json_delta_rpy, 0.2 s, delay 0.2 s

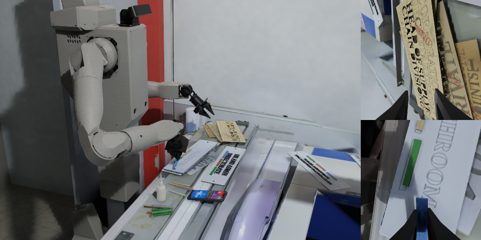R 320 30 72, -9 46 -89, 99 11 -5, 12. L 347 515 134, 72 9 -69, -68 -8 -73, 29. Camera 936 -1583 896, -33 88 -34, 94 35 0

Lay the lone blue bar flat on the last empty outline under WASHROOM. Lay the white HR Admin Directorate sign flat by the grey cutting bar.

{"right": {"position": {"x": -0.8, "y": 28.2, "z": 2.8}, "rotation": {"roll": 2.1, "pitch": 0.2, "yaw": -1.4}, "grip": 0.00}, "left": {"position": {"x": -0.6, "y": 1.7, "z": 0.5}, "rotation": {"roll": 0.2, "pitch": 0.0, "yaw": 0.0}}}
